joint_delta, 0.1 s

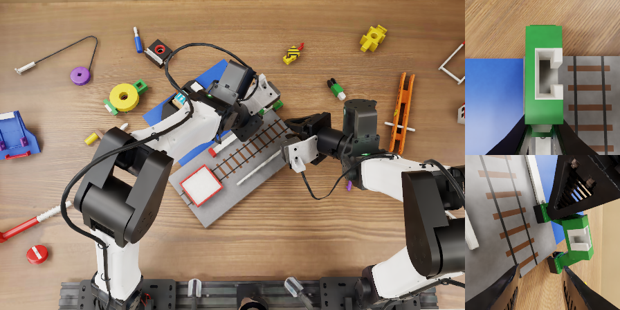R joints 6 100 34 22 -38 -97, 357 -104 63, 50 67 -55, 62 16 76, 35. L joints -31 118 75 -20 11 19, 393 -19 46, 30 -40 -87, -79 -62 1, 14. Camera 29 21 890, 31 1 -95, -1 -100 -1

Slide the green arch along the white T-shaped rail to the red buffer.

R500500500500500500499 L508478461505502505486
